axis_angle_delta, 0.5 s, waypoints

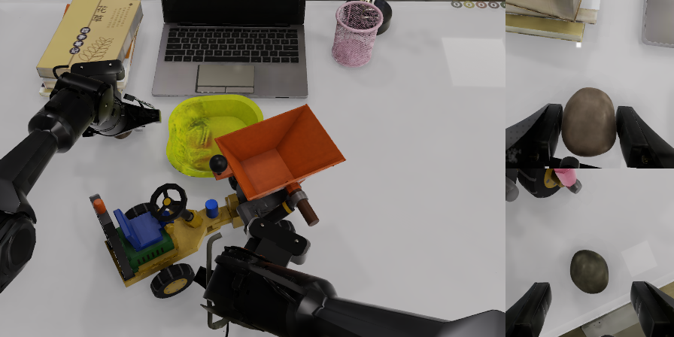R 236 -51 56, 23 -11 -97, -47 -88 -1, 68. L 583 190 16, 49 2 -87, 5 -100 1, 44. Camera 6 -37 726, 56 -1 -83, -1 -100 0

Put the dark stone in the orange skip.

right position: 0.0 0.0 0.0; rotation: 0.55 -0.35 -0.76 0.1; gripper: 6.8
left position: -0.2 0.0 3.0; rotation: 0.53 -0.13 -0.83 0.4; gripper: 0.0
